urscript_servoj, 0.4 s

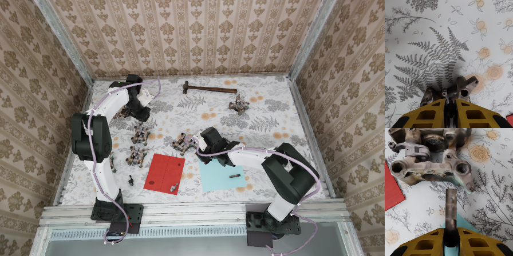R joints 46 97 47 -3 -4 -6, 273 -14 50, 37 47 -80, 79 -62 0, 9. L joints -5 112 90 -59 4 21, 404 257 101, 15 -8 -98, -44 -90 1, 6. Camera -152 -30 946, 52 6 -85, 7 -100 -3
servoj([0.7948, 1.6904, 0.8210, -0.0595, -0.0690, -0.0965]) # right
rq_move(230) # right
servoj([-0.0813, 1.9507, 1.5710, -1.0244, 0.0682, 0.3679]) # left
rq_move(238) # left

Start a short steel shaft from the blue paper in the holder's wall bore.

servoj([0.8079, 1.7253, 0.8511, -0.0711, -0.0509, -0.0672]) # right
rq_move(255) # right
rq_move(255) # left
